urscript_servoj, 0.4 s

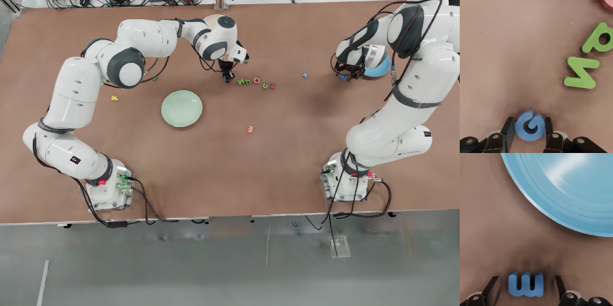R joints -2 21 -8 -139 7 161 19, 482 -618 9, 1 -1 -100, -57 -82 1, 58. L joints -33 56 -21 -76 21 127 6, 492 -10 13, 0 0 -100, -90 -43 0, 32. Camera -279 -1 1122, 31 -1 -95, -3 -100 0
servoj([-0.0386, 0.3733, -0.1366, -2.4201, 0.1211, 2.8099, 0.3382]) # right
rq_move(78) # right
servoj([-0.5805, 0.9687, -0.3600, -1.3300, 0.3628, 2.2227, 0.1099]) # left
rq_move(159) # left

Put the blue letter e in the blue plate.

servoj([-0.0370, 0.3649, -0.1384, -2.4192, 0.1257, 2.7961, 0.3331]) # right
rq_move(254) # right
rq_move(255) # left
